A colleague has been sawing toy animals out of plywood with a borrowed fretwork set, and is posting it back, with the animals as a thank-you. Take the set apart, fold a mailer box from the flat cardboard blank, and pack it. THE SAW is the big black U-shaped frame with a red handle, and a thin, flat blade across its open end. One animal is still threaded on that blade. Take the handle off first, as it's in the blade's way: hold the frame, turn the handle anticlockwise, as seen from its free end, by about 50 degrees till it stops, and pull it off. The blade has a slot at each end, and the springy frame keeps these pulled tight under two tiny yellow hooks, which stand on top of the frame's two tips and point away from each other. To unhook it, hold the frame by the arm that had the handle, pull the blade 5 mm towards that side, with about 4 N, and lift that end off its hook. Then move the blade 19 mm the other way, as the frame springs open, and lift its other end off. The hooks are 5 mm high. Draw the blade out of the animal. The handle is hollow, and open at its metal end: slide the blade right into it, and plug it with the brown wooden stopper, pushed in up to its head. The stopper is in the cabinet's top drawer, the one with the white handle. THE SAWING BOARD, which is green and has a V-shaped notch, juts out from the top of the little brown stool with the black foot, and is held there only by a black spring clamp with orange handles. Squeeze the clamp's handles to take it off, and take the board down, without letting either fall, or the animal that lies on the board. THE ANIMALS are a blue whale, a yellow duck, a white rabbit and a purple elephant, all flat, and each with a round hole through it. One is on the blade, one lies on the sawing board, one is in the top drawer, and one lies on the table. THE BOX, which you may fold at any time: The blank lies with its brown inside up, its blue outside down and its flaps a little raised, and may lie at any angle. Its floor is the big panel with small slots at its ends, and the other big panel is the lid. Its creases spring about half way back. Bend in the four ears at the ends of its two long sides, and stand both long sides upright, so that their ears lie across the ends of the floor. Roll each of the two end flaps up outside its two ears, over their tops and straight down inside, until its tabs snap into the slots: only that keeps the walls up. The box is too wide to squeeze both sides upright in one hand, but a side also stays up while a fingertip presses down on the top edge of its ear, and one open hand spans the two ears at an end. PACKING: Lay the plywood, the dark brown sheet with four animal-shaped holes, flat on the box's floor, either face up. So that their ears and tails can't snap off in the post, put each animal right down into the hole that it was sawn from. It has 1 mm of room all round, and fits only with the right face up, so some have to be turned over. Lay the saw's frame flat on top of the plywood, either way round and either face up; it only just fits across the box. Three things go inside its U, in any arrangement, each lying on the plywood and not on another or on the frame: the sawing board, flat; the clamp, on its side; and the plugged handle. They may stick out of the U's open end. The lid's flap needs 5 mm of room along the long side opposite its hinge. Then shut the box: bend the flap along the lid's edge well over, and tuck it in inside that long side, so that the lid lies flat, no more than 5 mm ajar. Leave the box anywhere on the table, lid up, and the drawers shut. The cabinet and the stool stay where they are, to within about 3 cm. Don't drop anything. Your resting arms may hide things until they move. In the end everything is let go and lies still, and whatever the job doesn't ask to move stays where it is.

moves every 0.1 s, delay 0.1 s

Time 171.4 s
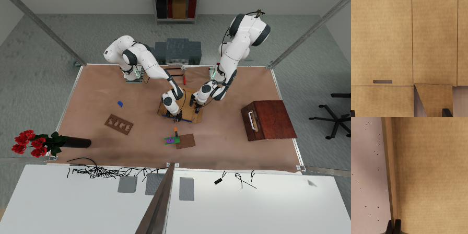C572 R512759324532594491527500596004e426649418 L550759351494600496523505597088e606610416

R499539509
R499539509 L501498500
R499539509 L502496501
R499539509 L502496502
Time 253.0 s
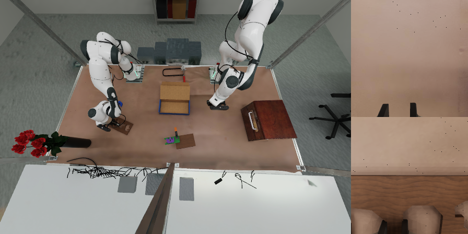C572 R344768313500600500409500542018e378628399 L576711338501600500400501502025e618598439

R501478503
R501468502
R502460500
R503465501
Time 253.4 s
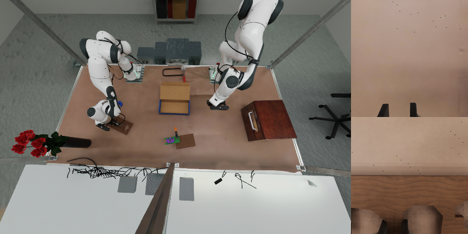C572 R343764313499600499409500542018e378626401 L576711338501600500400501502025e618598439

R504474502
R503484503
R502490503
R501494501
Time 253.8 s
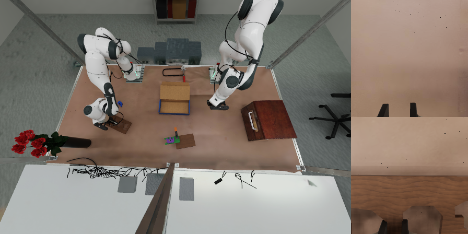C572 R344759314500600499409501541018e378622403 L576711338501600500400501502025e618598439

R501495500
R501497499
R500498498
R500499498
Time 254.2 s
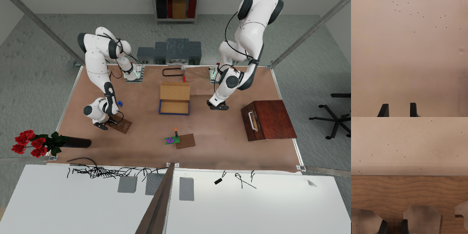C572 R344758314499600500409500541018e378622404 L576711338501600500400501502025e618598439

R499499498
Re495499499
hold
hold
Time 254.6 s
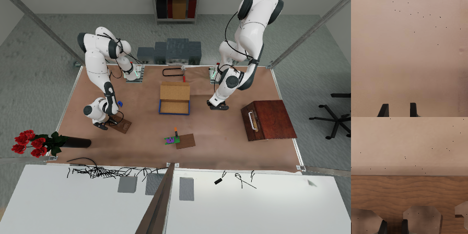C572 R344757314499600500409499542018e378622404 L576711338501600500400501502025e618598439

R501500498
R501501498
R501501498
hold
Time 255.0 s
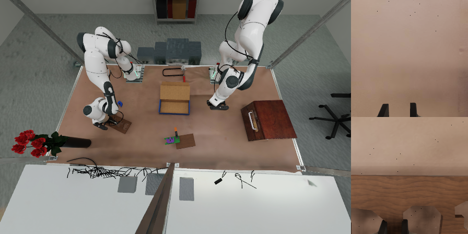C572 R344757314500600500409500542018e377621404 L575711338501600500400501502025e618598439

hold
hold
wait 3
R513495504
R526490508500498500490
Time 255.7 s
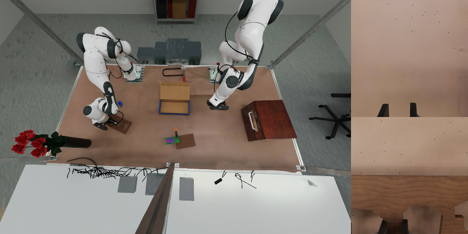C572 R344757313500600500409500542018e377621405 L575711338501600500400501502025e618598439

R538485512
R546482518500497500490
R548480522501497500490
R546479524500497500490
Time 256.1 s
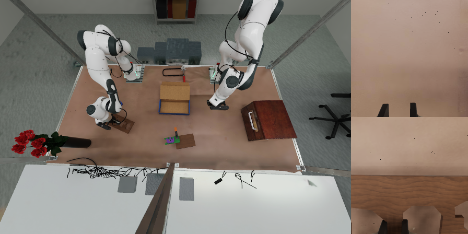C572 R354754314500600500408500540018e380618408 L575711338501600500400501502025e618598439

R543479524500497500490
R541480525500497500490
R539481524500497500490
R539481524501497500490
